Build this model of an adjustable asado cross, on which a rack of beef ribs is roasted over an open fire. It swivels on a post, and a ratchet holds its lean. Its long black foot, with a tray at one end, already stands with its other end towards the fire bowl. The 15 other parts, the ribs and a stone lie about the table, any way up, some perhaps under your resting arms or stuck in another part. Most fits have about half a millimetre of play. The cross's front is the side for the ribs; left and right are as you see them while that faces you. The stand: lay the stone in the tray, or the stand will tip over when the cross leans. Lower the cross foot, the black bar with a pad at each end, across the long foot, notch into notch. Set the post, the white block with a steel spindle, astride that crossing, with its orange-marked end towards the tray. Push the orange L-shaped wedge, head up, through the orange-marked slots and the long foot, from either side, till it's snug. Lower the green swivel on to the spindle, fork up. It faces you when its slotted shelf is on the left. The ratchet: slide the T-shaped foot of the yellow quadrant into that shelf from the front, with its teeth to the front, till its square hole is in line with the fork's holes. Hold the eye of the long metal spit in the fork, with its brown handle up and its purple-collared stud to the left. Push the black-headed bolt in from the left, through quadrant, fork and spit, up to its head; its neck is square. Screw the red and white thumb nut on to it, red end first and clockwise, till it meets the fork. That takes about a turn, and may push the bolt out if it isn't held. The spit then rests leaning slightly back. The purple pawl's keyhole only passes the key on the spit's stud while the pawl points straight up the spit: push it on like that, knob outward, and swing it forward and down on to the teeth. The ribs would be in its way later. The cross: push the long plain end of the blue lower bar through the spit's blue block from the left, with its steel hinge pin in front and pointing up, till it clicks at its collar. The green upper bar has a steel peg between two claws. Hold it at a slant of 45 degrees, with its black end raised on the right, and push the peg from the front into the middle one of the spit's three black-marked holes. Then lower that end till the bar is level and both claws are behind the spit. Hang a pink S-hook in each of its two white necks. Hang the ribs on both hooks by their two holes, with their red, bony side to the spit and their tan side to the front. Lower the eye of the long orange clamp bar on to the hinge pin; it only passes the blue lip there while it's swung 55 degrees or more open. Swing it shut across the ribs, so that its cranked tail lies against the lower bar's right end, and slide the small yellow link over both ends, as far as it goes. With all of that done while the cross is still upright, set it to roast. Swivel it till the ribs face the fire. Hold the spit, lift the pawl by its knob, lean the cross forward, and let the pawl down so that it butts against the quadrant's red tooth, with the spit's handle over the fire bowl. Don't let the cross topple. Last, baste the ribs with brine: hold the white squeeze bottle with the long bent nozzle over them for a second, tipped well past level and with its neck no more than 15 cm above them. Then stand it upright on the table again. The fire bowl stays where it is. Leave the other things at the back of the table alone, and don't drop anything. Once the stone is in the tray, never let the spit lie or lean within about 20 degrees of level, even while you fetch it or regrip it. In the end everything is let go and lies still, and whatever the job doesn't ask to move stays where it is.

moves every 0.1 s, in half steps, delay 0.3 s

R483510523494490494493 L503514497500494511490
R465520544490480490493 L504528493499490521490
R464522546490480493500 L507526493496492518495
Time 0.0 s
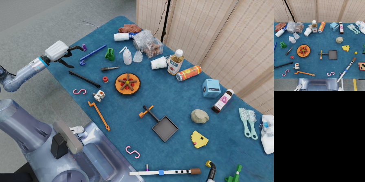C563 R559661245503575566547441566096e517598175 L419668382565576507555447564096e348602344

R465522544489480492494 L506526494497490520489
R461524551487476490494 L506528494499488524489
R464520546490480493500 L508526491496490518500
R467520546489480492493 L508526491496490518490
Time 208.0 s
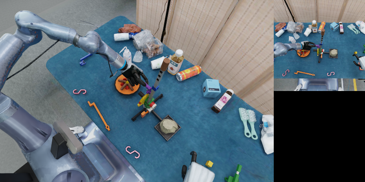C563 R551672258493576565538442572052e523608186 L511667341570504428544577547014e407595359

L494498494528506474490
L493498499534504468490
L494500500534502466490
L494502500531500469490
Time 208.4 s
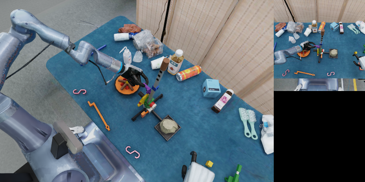C563 R551672258493576565538442572052e523608186 L510666339569504427555562556014e401597359

L494502500529500470490
L494502497528500471490
L494502497527500470490
L494502497527502470490
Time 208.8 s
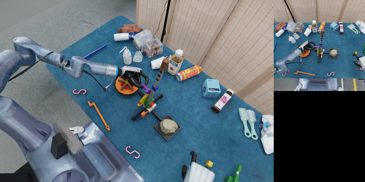C563 R551672258493576565538442572052e523608186 L509666339568506427568534566014e388623354

L493504499527502470490
L494504497528500471490
L494504497527500470490
L496504496527502470490
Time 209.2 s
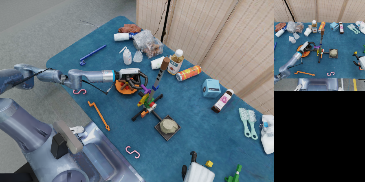C563 R551672258493576565538442572052e523608186 L508667338568506427573505569014e380643338

L496504496524502470490
L496506501522500466490
L494508506525498463490
L496506504521500467490
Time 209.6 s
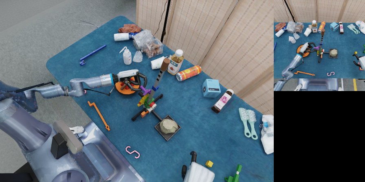C563 R551672258493576565538442572052e523608186 L507668337568510427573477565014e382654319

L497504494527504470490
L500502494517502483490
L501498496506502494490
hold
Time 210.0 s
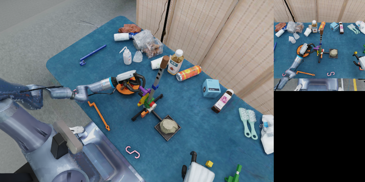C563 R551672258493576565538442572052e523608186 L506670337570507429564450558014e389653323

hold
hold
hold
L499500499500500500514
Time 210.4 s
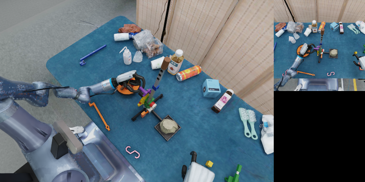C563 R551672258493576565538442572052e523608186 L506670337569506428562444555014e395652325

L500500500500500500513
L500500500500500500510
hold
hold
hold
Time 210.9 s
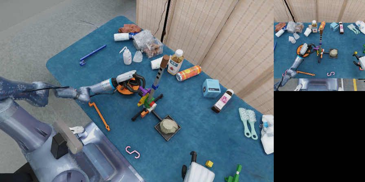C563 R551672258493576565538442572052e523608186 L506669337569506428562444555016e395652325

L490502504500498500522
L485502507500498500522
L468502527500498503514
L452500543497496506506
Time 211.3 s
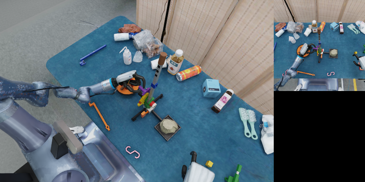C563 R551672258493576565538442572052e523608186 L506669337569506428562444555021e395652326

L461504540497494506500
L461512534494488511500e441490509
L455516537490480519500e418488498
L458516537489482517500
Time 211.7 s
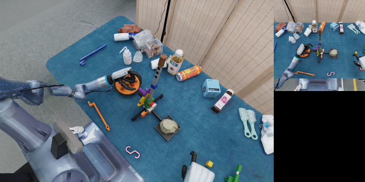C563 R551672258493576565538442572052e523608186 L499669342571507430562446557035e388651327

L458518537487482519500
L451518542488478521500
L458516537489482517500
L459514536489482517500
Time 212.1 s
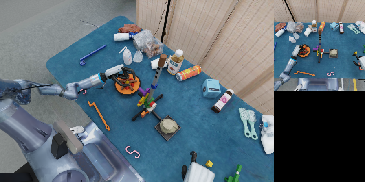C563 R551672258493576565538442572052e523608186 L492671349577511437560455566035e375650326

L454516542489478520500
L459514536489482514500
L459514533487482516500
L452514540487478519500
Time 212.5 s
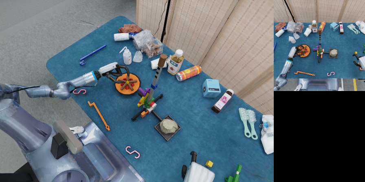C563 R551672258493576565538442572052e523608186 L483674356583518447556468576035e365649319

L461512534489482514500
L461514532489482514493
L454516539487476519493
L461514534490480516500
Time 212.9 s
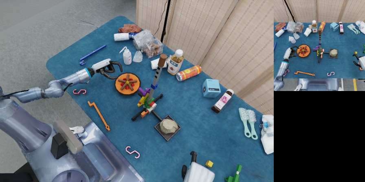C563 R551672258493576565538442572052e523608186 L475677364587525457548480585035e361650308

L459516533493480518500
L452520540493478524500
L455520537497482523500
L455518537495482520500
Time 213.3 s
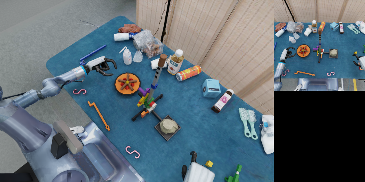C563 R551672258493576565538442572052e523608186 L467679370590529466537492592034e363653299

L451516539492478520500
L461514532495482517500
L462514530495482517500
L455516537492476520500e502498535
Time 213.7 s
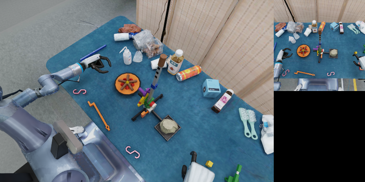C563 R551672258493576565538442572051e523608186 L458683377589540477525501597034e363653299

L462512533496480516500e493494538
L461514532497482517500
L454518536493478521500
L462512530496482516500e502492544
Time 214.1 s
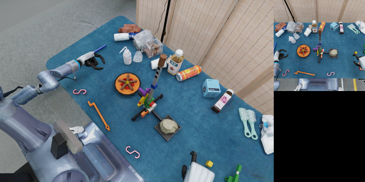C563 R551672258493576565538442572051e523608186 L450685384586549488509509599034e364653303

L466512529497482514500e498488551
L451520536496478521500
L462514530496480516500
L462512530496480516500e512486551
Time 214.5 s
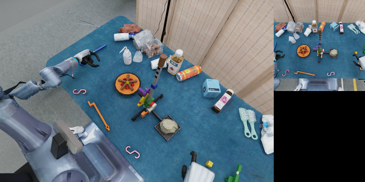C563 R551672258493576565538442572051e523608186 L442688391581558498494512599034e365652310

L455518534496476518500e514480563
L459514530499482518500
L464516529499480516500
L455518537499474518500e528482552
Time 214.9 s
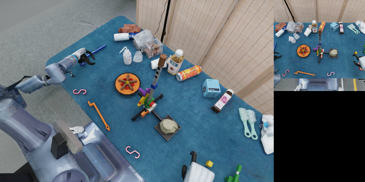C563 R551672258493576565538442572051e523608186 L433692397573568508477514596034e368650319

L464514529499480516500e516476552
L464512529499484518495
L454520533497476520495
L464512529497480514500
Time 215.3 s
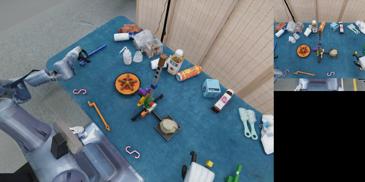C563 R551672258493576565538442572051e523608186 L425695404562576518460511591034e372648328

L471510527499482513500e526482534
L468512527499482513500e529478536
L466512526499484516500
L478508517499488510500
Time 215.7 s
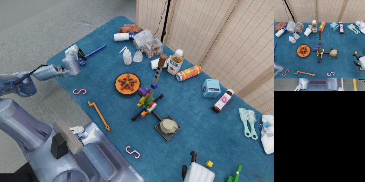C563 R551672258493576565538442572051e523608186 L417698410550583525447507584030e378645334

L490512513499492504500
L496516513500494503500
L500518511500496503500
L503514508500496503500e517490514
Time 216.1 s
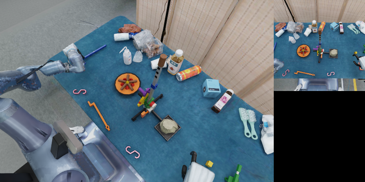C563 R551672258493576565538442572051e523608186 L411701415540587529438502578030e384643339

L500512508e514488514
L499512507499498504500
L497512509
L503512506499498501500
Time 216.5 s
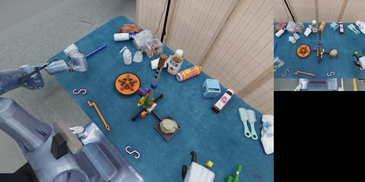C563 R551672258493576565538442572051e523608186 L410704417538587531435501576030e387642341

L501508501
L504504499
hold
hold
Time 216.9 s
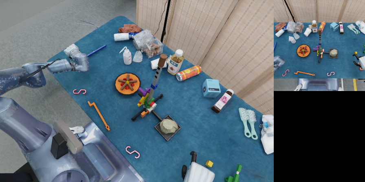C563 R551672258493576565538442572051e523608186 L409706418535588531434500575030e390641342

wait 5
L506510503
L509518506
L509516506
L507512504
L506510506
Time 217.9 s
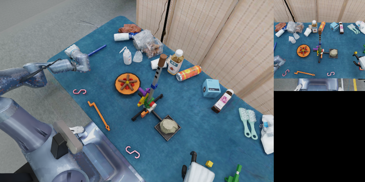C563 R551672258493576565538442572051e523608186 L410707419535588531433500575030e391641342

L507512504
L507512504
L504510504500502500482
L501508504500502500482e506492508
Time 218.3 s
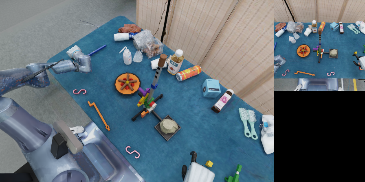C563 R551672258493576565538442572051e523608186 L411710420535588531433501575030e394641342

L497506503501500501484e503492508
L497500503500500503492
L500498503499500501495
L500498503500500500495
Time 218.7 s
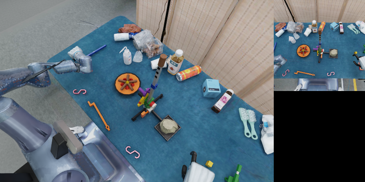C563 R551672258493576565538442572051e523608186 L412713420536588531434501575010e396640342

L499498501500500500495
hold
hold
hold
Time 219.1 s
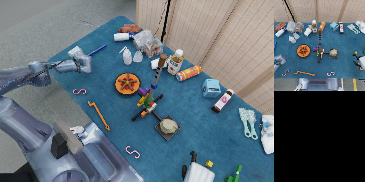C563 R551672258493576565538442572051e523607187 L412713420536588531434501575009e396639343

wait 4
R492488528497502509500 L503480497500502500495
R484476554493504516500 L504458496500504500495
R480466567492502520500 L501448496501504499495
R489480540494502511500 L497470497
R489482540493502510495 L505480486499510499495
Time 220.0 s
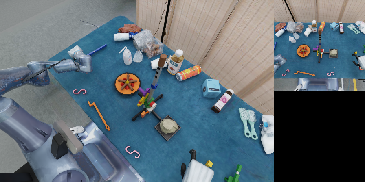C563 R549671261491576564541445573051e524605188 L413710420536589530435501576009e394639343

R484478551490504516495 L517478472499522499495
R480466567492504520500 L518472467500526497495
R489480540494502511500 L505484480499514499495
R488482541494502511500 L507486482499514499495
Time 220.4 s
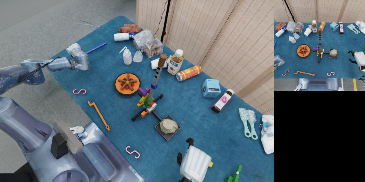C563 R546666271484578560548453574049e527595193 L414703418539588527440502580009e388638344

R484478551492504517500 L517484472499522499495
R477466570492502520500 L519482466499526499495
R488480541494502511500 L510490481499516499495
R485480541494502511495 L513488481500516497495
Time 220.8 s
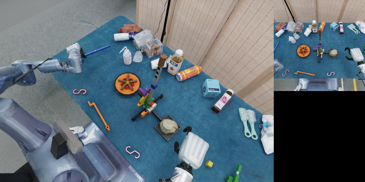C563 R543662281477579557554462575048e529587199 L417699412543588520452503588009e379638343

R484478551490504516495 L519484471500522497495
R477466570492502517500 L524480467500526497495
R485480541494502511500 L511488483499516499495e477484503
R484480540494502511500 L515488481499516499495e480482506
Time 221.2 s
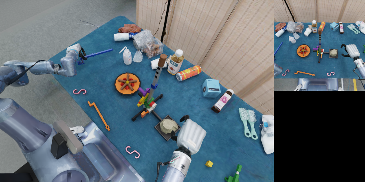C563 R540658290470579553560472575044e528578206 L420696407546588513465504594009e372637342

R482478553492504517500 L524482473499522499495
R475464571493502518500 L529478467499526499495
R486478543494502511500 L515488481499516499495
R485478541494502511495 L520486480499516499495
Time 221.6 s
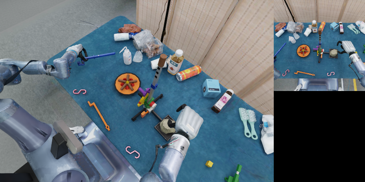C563 R537653300463578550564483575043e526570213 L424693402549587506479505598009e367634342

R482478553492504517495 L529480473499522499495
R477464570493502518500 L539474468497526497495
R484476543494502511500 L521486481499516499495
R482478541494502511500 L525482483499516499495
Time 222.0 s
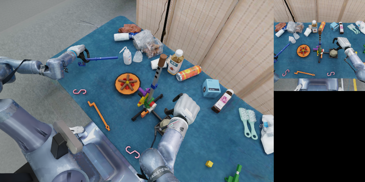C563 R534649310456577547567493574039e522562221 L428689397549587498493506600009e363631342

R482478553492504517500 L536476474499522499495
R475466571493504521500 L551466471499528499495
R478480543495502514500 L531480483499516499495
R474496533497500509500 L537476483500516497495
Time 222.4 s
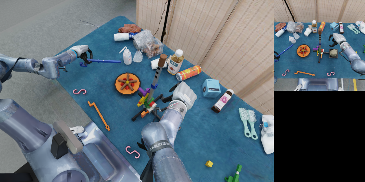C563 R531644320449574544569504573038e516556228 L434686392549587490507508599009e361628343

R475512531497500506500 L549470475499524499495
R469514537499500507500 L563460472499528499495e519458532
R480510523 L562462474499526499495e527458535
R493504507e486496514 L565462474497526500495
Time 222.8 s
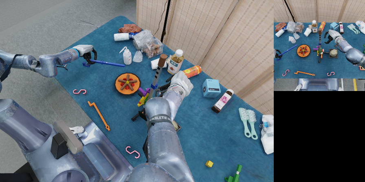C563 R527641329444571542569512571038e510552236 L441681387547587482521509597009e361623346

Re490494507 L565462474497524500495
L546470484499516499495
L546472484500516500495
L554468482499520501495
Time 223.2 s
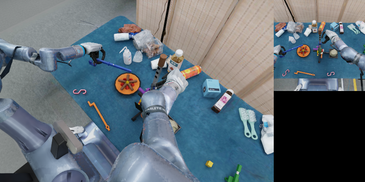C563 R524643333442570543569514571038e508553241 L453674382542586472539510592009e366616352

L568460477499524499495
L546472484499514499495
L548472482499514499495
L551470482499518501495
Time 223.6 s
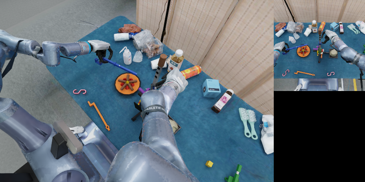C563 R524643333442570542569514571038e508553241 L463668378537587466551512585009e372610356

L558464481499520499495
L548470482499516499495
L528482488499508499495
L524490490499506499495
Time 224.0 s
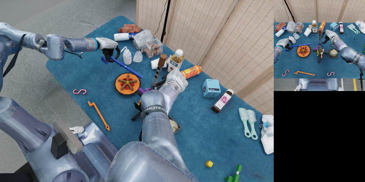C563 R524643333442570542569514571038e508553241 L472663375532587462560513579009e378606359

L525492488500506500495
L527492484499508499495e520484503
L521494487497506500495e516486504
L515494493500504500495
